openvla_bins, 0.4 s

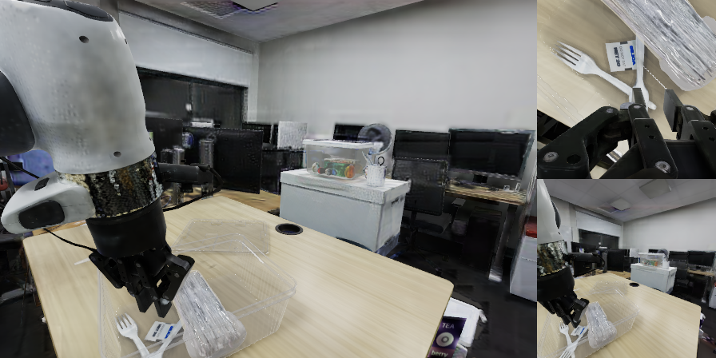R -157 170 356, 2 89 45, 97 10 -23, 25. Camera 353, 5 -97 -22

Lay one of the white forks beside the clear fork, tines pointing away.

128 154 146 127 125 127 71
